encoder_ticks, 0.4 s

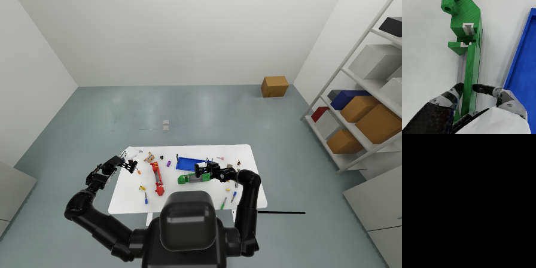R joints 96 -16 -31 81 -33 -2 -13, 435 -36 74, -25 47 -85, 96 20 -18, 10, tips -1 130 191, -1 163 211, -15 121 160, -37 126 155, -59 132 151. L joints -91 61 22 -69 90 -1 -17, 511 375 185, 18 -9 -98, 89 -41 20, 98, tips 2 74 194, 2 199 203, 18 115 159, 40 119 155, 62 123 151. Camera -51 -45 1141, 63 -3 -77, -3 -100 2
3142,1871,1696,2973,1670,2021,1897,10,-1,130,191,-1,163,211,-15,121,160,-37,126,155,-59,132,151,1017,2742,2297,1268,3070,2041,1856,98,2,74,194,2,199,203,18,115,159,40,119,155,62,123,151

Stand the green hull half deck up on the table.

3136,1875,1695,2969,1669,2019,1898,0,-1,130,191,-1,163,210,-15,121,160,-37,126,155,-59,132,151,1017,2742,2297,1268,3070,2041,1856,94,2,74,194,2,199,203,18,115,159,40,119,155,62,123,151
